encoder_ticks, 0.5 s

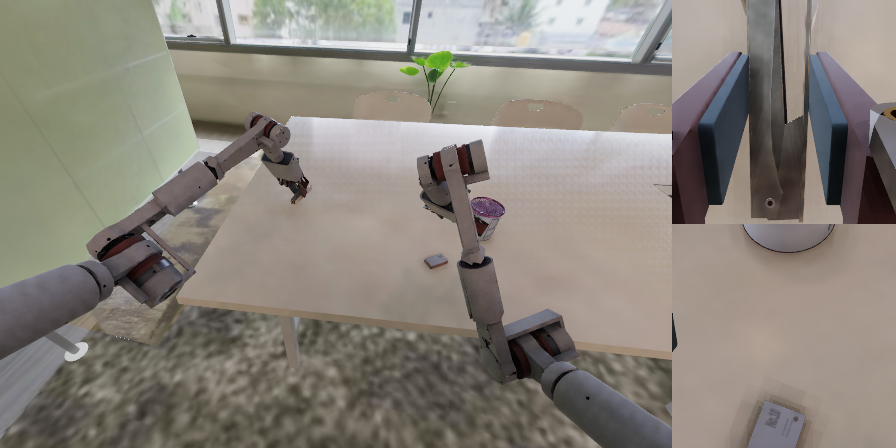R joints 149 -98 -107 -89 -34 123 39, 655 -304 116, 46 -51 -72, -74 -68 1, 77. L joints -154 -98 134 -48 -28 73 -16, 881 109 60, 47 -19 -86, -38 -92 0, 22. Torso joints 633. Base. Head 0 40. Camera 111 1 569, 77 -1 -64, -1 -100 0
3745,935,831,1031,1659,3442,2496,77,299,928,3574,1507,1730,2880,1864,22,633,0,0,2048,2048,2505

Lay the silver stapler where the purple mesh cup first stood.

3793,812,796,1239,1527,3496,2741,78,307,918,3574,1573,1727,2823,1896,0,633,0,0,2048,2048,2503
